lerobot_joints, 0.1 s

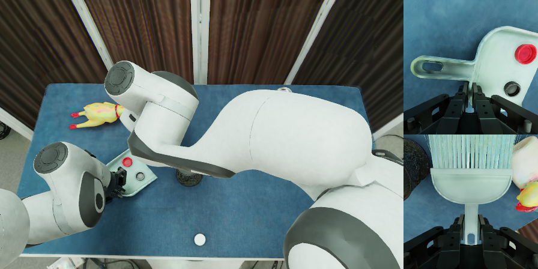R joints -4 39 44 -102 -53 123 -114, 577 75 117, 21 -20 -96, 70 71 0, 19. L joints 14 5 -17 -160 -20 164 -85, 365 232 38, -2 -12 -99, 84 -54 5, 6. Camera 221 -31 873, 38 3 -93, 4 -100 -1
{"right_j1.pos": -4.1, "right_j2.pos": 39.4, "right_j3.pos": 44.1, "right_j4.pos": -101.8, "right_j5.pos": -53.5, "right_j6.pos": 122.8, "right_j7.pos": -114.5, "right_grip.pos": 23, "left_j1.pos": 14.2, "left_j2.pos": 5.2, "left_j3.pos": -16.7, "left_j4.pos": -160.4, "left_j5.pos": -19.9, "left_j6.pos": 164.0, "left_j7.pos": -85.2, "left_grip.pos": 7}

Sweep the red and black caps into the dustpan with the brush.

{"right_j1.pos": -6.0, "right_j2.pos": 36.1, "right_j3.pos": 46.1, "right_j4.pos": -102.4, "right_j5.pos": -49.8, "right_j6.pos": 120.6, "right_j7.pos": -115.3, "right_grip.pos": 0, "left_j1.pos": 14.2, "left_j2.pos": -0.9, "left_j3.pos": -16.6, "left_j4.pos": -161.8, "left_j5.pos": -21.1, "left_j6.pos": 158.8, "left_j7.pos": -79.0, "left_grip.pos": 0}
